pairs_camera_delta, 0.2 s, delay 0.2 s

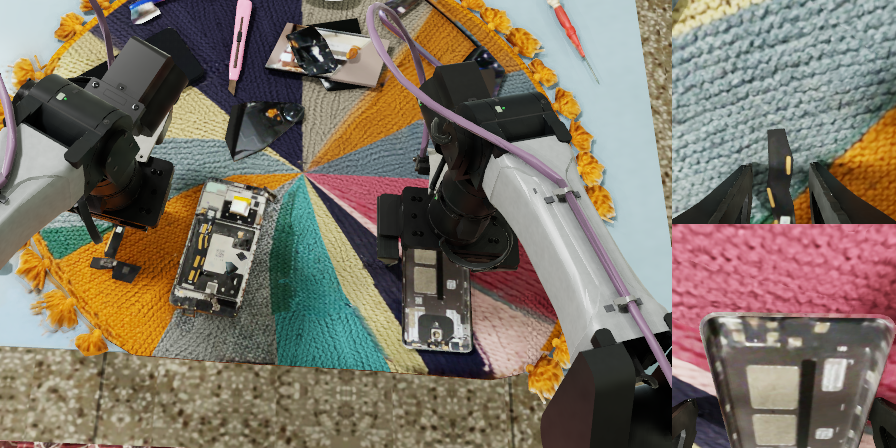R 102 36 926, -15 46 87, 99 9 13, 89. L -218 -23 903, -10 20 98, 97 26 4, 28. Camera 861, 14 -40 -91

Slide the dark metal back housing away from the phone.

R: position x=-4 y=-27 z=-26 rotation rx=+3.2 ry=+0.9 rz=+0.4 grip=-8 | L: position x=-7 y=-9 z=-26 rotation rx=-0.7 ry=-0.1 rz=+0.4 grip=+1
